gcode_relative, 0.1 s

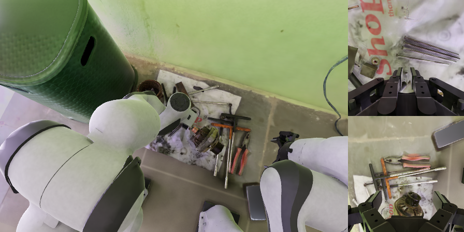R 335 -228 335, 3 0 -100, -100 0 -3, 85. L 400 140 41, 2 6 -100, -98 18 -1, 15. Camera 231 80 921, 20 7 -98, 34 -94 0

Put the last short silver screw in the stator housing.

G4 P0
